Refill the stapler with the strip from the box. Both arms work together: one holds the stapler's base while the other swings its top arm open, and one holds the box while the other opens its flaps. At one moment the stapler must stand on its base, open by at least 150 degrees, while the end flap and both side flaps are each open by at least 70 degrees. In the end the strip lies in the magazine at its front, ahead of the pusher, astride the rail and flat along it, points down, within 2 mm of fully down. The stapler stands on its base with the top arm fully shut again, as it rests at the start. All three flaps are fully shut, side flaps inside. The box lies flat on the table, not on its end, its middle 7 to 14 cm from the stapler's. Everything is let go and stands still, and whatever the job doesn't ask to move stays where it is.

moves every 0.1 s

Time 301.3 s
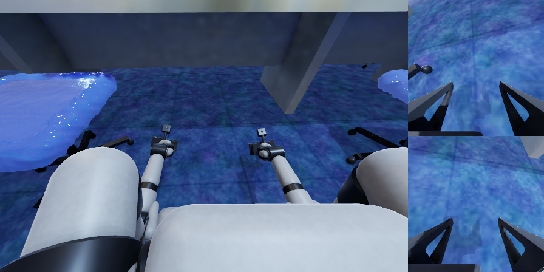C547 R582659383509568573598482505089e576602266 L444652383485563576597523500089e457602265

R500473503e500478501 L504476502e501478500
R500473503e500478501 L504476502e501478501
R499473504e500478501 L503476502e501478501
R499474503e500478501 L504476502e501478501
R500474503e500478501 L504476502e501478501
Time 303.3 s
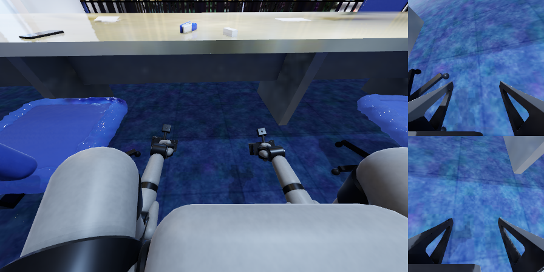C547 R580662381510568573598482504089e573605264 L442655382486563576597523499089e453605264

R499475503e500478501 L503477502e501478501
R499474503e500478501 L504477502e501478501
R500474503e500478501 L504476502e501479501
R500474503e500478501 L504476502e501479500
R499474503e500478501 L503477501e501478500
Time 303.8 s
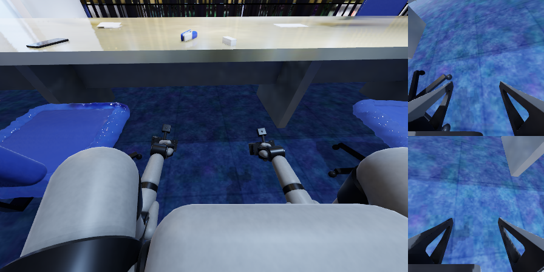C546 R580659383509568573598482504089e573602266 L442652384485563576597523500089e453601266

R499474503e500477501 L503477501e500478501
R500474503e500477501 L503476502e501478501
R500475503e500478501 L503476502e501478501
R500475503e500478501 L504477502e501478501
R499474503e500478501 L503476502e501478501
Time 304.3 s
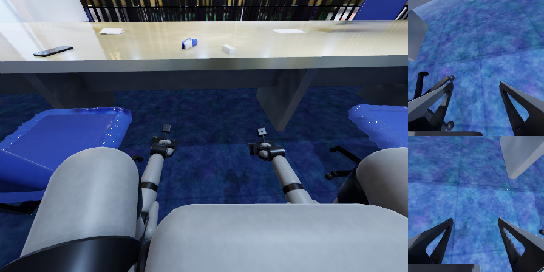C546 R575660381511568572598482502089e566604264 L438654385487563577597523498089e447603266

R499474503e500478501 L503476502e501478501
R500474503e500478501 L504477502e501478501
R500475503e500478501 L504476502e501478501
R499475503e500478501 L503476502e501478501
R499474503e500478501 L503477502e501478501
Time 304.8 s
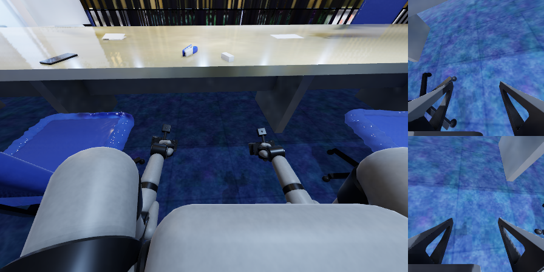C546 R580659383510568573598482504089e573603266 L443652384485563576597523499089e454602266

R500474503e500478501 L504476502e501478501
R500474503e500478501 L504476502e501478501
R499474503e500478501 L503477502e501478501
R499475503e500478501 L503477502e501478501
R500474503e500478501 L504477501e501479500
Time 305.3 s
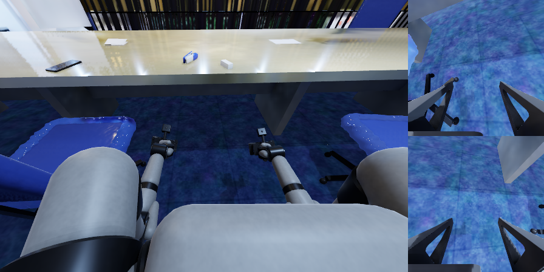C546 R579657383509568573598482504089e572601267 L442651384485563576597523500089e453600266

R500474503e500478501 L504477501e501479500
R499475503e500478501 L503476502e501478501
R499474503e500478501 L503475503e501478501
R500474503e500478501 L504476502e501478501
R500477503e500480501 L504479502e501480501
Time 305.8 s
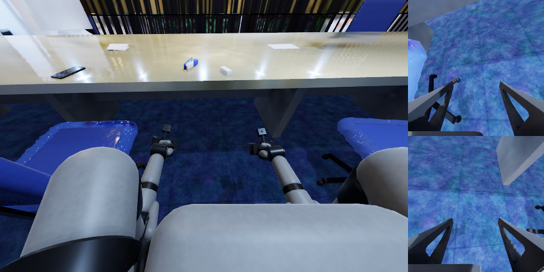C546 R582660383510568573598482503089e575604267 L445654385486563576597523499089e455603267

R499484503e500487501 L504486502e501487501
R499490503e500493501 L504492502e501494501
R499494503e500497501 L503495502e501498501
R499495503e500498501 L503497502e501499501
R500495503e500499501 L504497502e501499501
R500496502 L503497502
R499497502 L502498501
R499497501 L502498501
R500498501 L501498501
R500498501
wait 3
R500492500e500492500 L501492500e500492500
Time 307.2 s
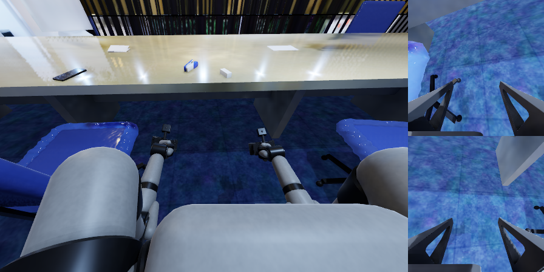C546 R582659382511568573598482502089e573603266 L444653386487563576597523498089e453602268

R500484500e500485500 L500485500e500485500
R500480500e500480500 L500480500e500480500
R500478500e500479500 L500479500e500479500
R499478500e500478500 L500478500e500479500
R499478500e500478500 L500478500e500478500
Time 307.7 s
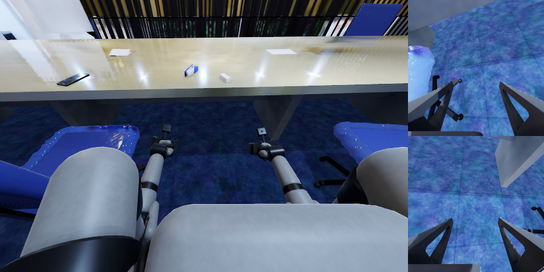C546 R583659383510568573598482503089e575602266 L446652386486563576597523498089e456602268

R500478500e500478500 L500478500e500478500
R500478500e500478500 L500478500e500478500
R500479500e500479500 L500478500e500479500
R500479500e500479500 L500478500e500479500
R500478500e500478500 L500478500e500478500
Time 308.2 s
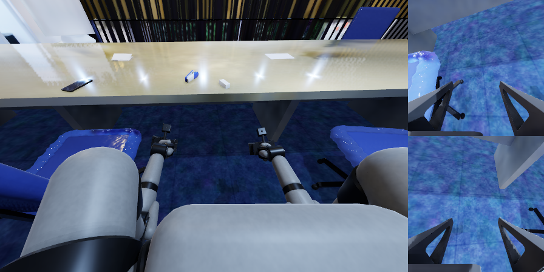C546 R582660383510568573598482504089e575604266 L445653385486563577597523499089e456603266

R500478500e500478500 L500479500e500478500
R500478500e500478500 L500479500e500478500
R500478500e500478500 L500479500e500478500
R500478500e500478500 L500479499e500478500
R500478500e500478500 L500479499e500479500
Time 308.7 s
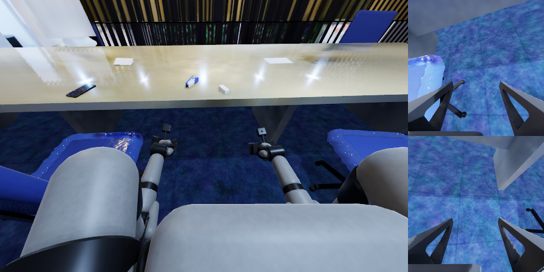C546 R585656380510568573598482503089e577600263 L448649382486563577597523499089e458599264

R500479500e500479500 L500479500e500479500
R500479500e500479500 L500479500e500478500
R500478500e500478500 L500479500e500478500
R500478500e500478500 L500479500e500478500
R500479500e500478500 L500479500e500478500
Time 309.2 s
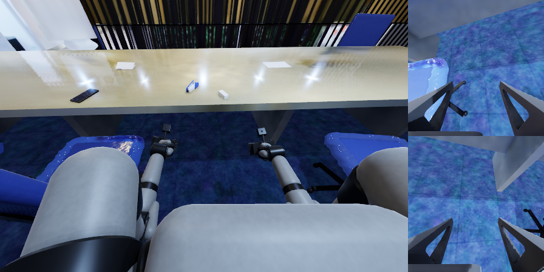C547 R583661381510568573598482503089e575604264 L446654384486563577597523498089e455604265

R500478500e500478500 L500479499e500479500
R501478500e500478500 L500479499e500479500
R501479500e500478500 L500479500e500478500
R500479500e500478500 L500478500e500478500
R500479500e500478500 L500479500e500478500
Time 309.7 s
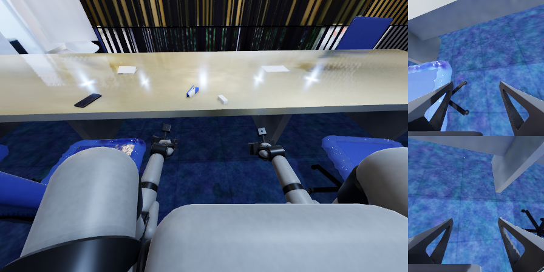C546 R581663386509568573598482505089e575607269 L444656386485563576597523501089e456606268

R500478500e500479500 L500479500e500479500
R500478500e500479500 L500479500e500479500
R500479500e500478500 L500479499e500478500
R500478500e500478500 L499479499e500478500
R500478500e500478500 L499479500e500478500
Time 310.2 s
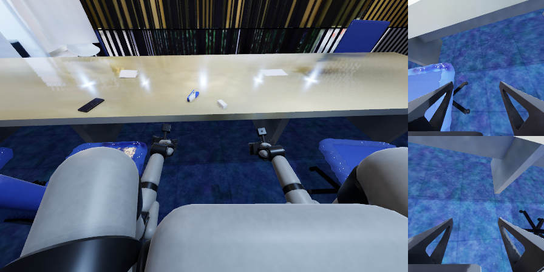C547 R582661385510568573598482504089e574605268 L444654387486563577597523499089e455604268

R500479500e500479500 L500479500e500478500
R501479500e500478500 L500479500e500478500
R501479500e500478500 L500479500e500478500
R500478500e500478500 L500479500e500478500
R500478500e500479500 L500479499e500479500
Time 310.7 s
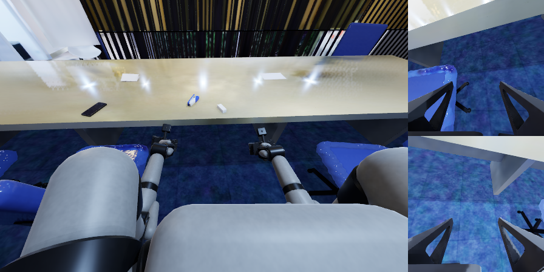C546 R581657384509568573598482504089e574601267 L444650386485563577597523499089e455600267

R500479500e500479500 L500479499e500479500
R499479500e500478500 L500479500e500478500
R500479500e500478500 L500478500e500478500
R500478500e500478500 L500479500e500478500
R500478500e500478500 L500479500e500478500
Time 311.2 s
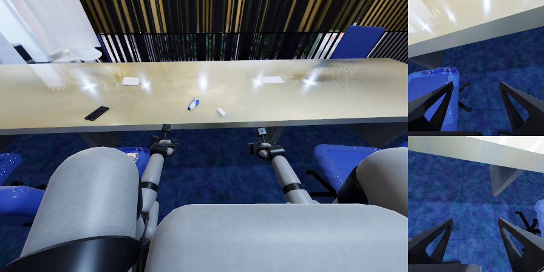C546 R582659384509568573598482505089e577603267 L445653384485563576597523500089e458603266

R500479500e500478500 L500479500e500478500
R500479500e500478500 L500479500e500479500
R500478500e500479500 L499479499e500479500
R501478500e500478500 L500479499e500479500
R500479500e500478500 L500479500e500478500
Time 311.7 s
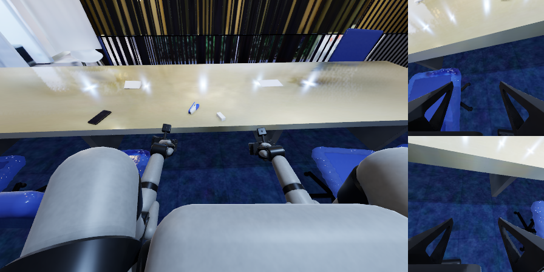C546 R581658383508568573598482505089e576602267 L444651383484563576597523501089e456601265

R500479500e500478500 L500478500e500478500
R500479500e500478500 L500479500e500478500
R500478500e500478500 L500479500e500478500
R500481500e500481500 L500481500e500481500
R500488500e500488500 L500488500e500488500
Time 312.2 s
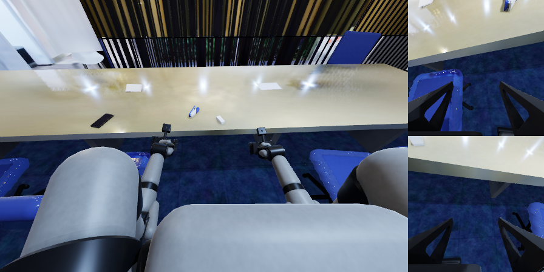C546 R579658386509567573598482504089e573603268 L443651386485563576597523500089e454602268

R501495500e499493500 L499495500e500493500
R502501498e499495500 L499500499e501495500
R500501498e500496500 Le500496500
Re500498499 Le500498500
hold
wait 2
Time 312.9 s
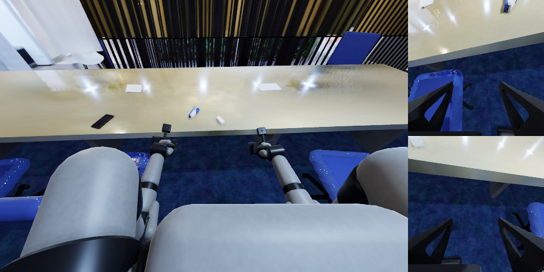C546 R580658385509568573598482504089e573603268 L443652386485563576597523500089e453602268

hold
hold
hold
R500498496499499500469 L508498496497507500486
R499498491498498500469 L516497493493515499486
R500497488498498500483 L518495492492518500494
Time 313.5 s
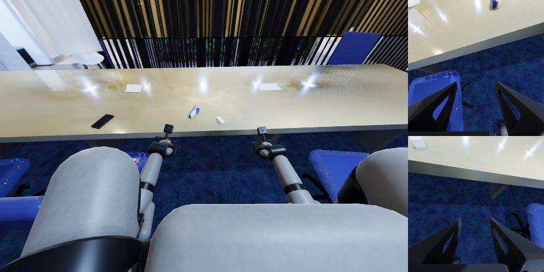C546 R580657385509568573598482505057e574603267 L447652384495568573596522486074e449600267

R499501486497498501500 L516495492492518500500
R498502485496498501500 L518493493493518499500
R498500486497498501500 L518493493493518499500
R498499487497497501500 L518494492492518499500
R499500486497497501500 L518494492492517500500
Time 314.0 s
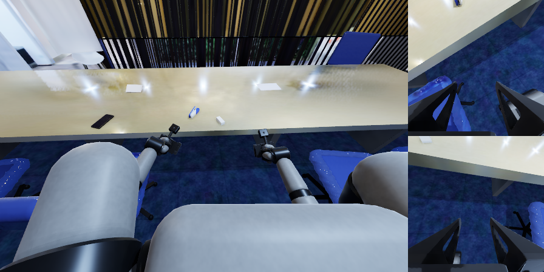C546 R579657379505570571598483509057e577604262 L456651380518577561587516453074e438593269

R500500486497498500500 L517493493493517500500
R499500486497498501500 L518492493493518500500
R499500487497498501500 L516493493493518501500
R499499487496498500500 L515493494494518501500
R500499486496498500500 L513494493495518502500
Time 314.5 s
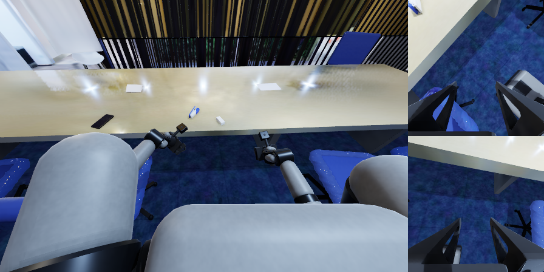C546 R578656373502573568598484513057e579604258 L467649376536583542567508427074e432584274

R499499487497497501500 L513495493495518503500
R500500486497497501500 L514495493496519504500
R501500486497498500500 L514494494496519504500
R501498486497498500500 L513494494497518504500
R500499486497498501500 L513494495498518504500
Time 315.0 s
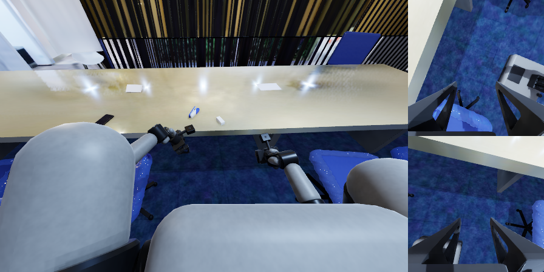C546 R578656368499575566597486518057e582603254 L475648372543588522539504408074e430577280

R501499487497498501500 L514494493498519504500
R500499486497498501500 L514495493498519504500
R500498486497498500500 L514494495499519504500
R500499486497498500500 L515495495500519504500
R500499487497498501500 L516495494500519505500
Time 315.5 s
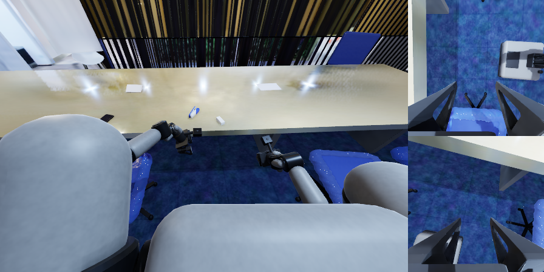C546 R577655362496578563597488522057e585603250 L482646369541591506505504400074e432572285

R500499487497498501500 L515495493500519505500
R500499486497498500500 L516495494500519505500
R500499486496498500500 L514495495500518505500
R500499486496498501500 L516495494501519504500
R500497487497498501500 L516495494501519504500
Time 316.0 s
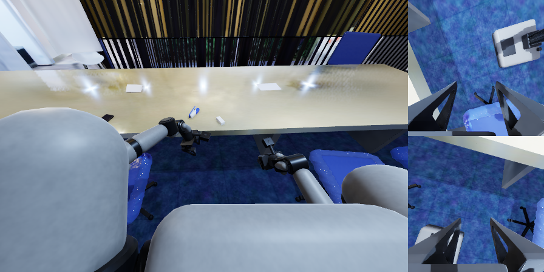C546 R577654357493580560596490525057e588602247 L490645365534594493471503404074e435569290

R500498486497498500500 L515496493501519504500
R499500486497498500500 L515496494502519504500
R499499486497498501500 L515497494502519505500
R500498486497498501500 L515497493502519505500
R500498486497498500500 L516497494502519504500
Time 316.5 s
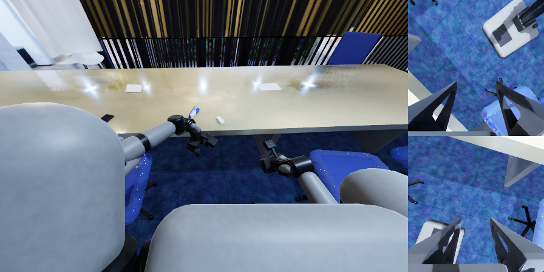C546 R577653351491582557595491529057e590601243 L498644362524596486441503420074e440567294

R499499486497498500500 L515497494503519503500
R499499486497497501500 L515497494503519503500
R500499486496497501500 L515498493503519504500
R500499486496498500500 L515498494503518504500
R498498486497498500500 L515497494504519503500
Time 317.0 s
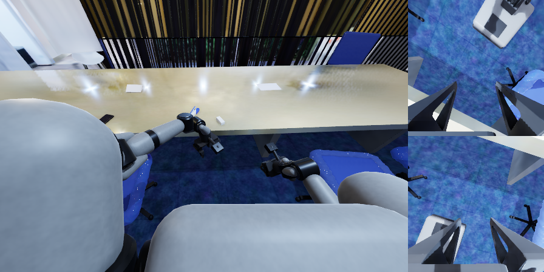C546 R577653346488584553594493533057e592599239 L505644358514598485417504444074e445566298

R498498486497498501500 L514497495504519503500
R500499486497498501500 L514498495504519503500
R500498486497498501500 L515499495504519503500
R499498486497498500500 L516498494505519502500e513491508
R498499486497497500500e510491494 L517498495505518502500e513491508
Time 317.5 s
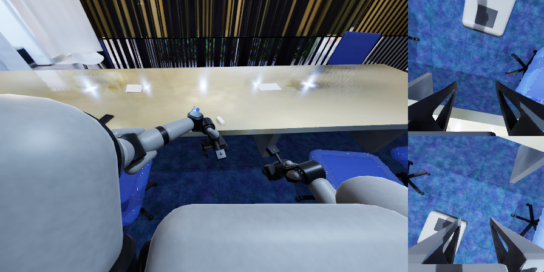C546 R576652340485585550593496536057e594598236 L512644354504599488403502476074e451564301

R498499486497497501500e511490495 L516497497505518501500
R501498487497498499500 L517497497505519501500
R500497487497498499500 L517498494505519502500
R499497488497498500500 L517498495504517501500
R500499488497498501500 L515497496503514501500
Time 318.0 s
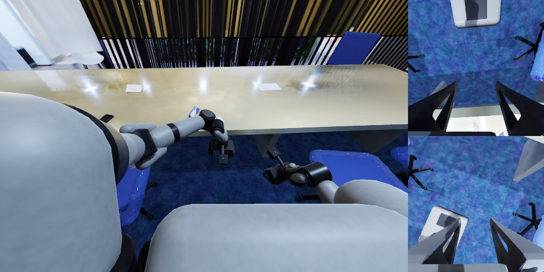C546 R577651335483587546592497539057e598595233 L520644352499600495400500508074e458563304

R499499490 L510498498503511501500
R499499493 L507498499502507500500
R498499494e507493499 L505499499502506500500
R498498493498499500500e509491500 L506499499502508501500
R501498493 L508499497502509501500
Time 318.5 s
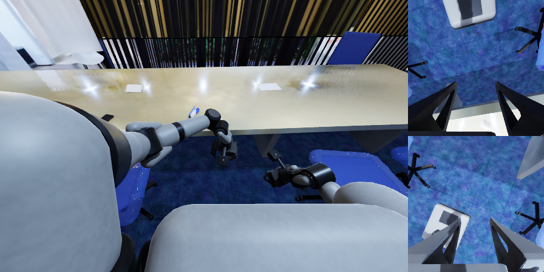C546 R576652332481588544592499540057e600593232 L523644351497600498402498522074e461563305

R501497495499499499500 L510498497502509500500
R499498495 L507498498502507500500
R499498496 L504498499501503500500
R499499497 L502498500
R500499498 L502498500
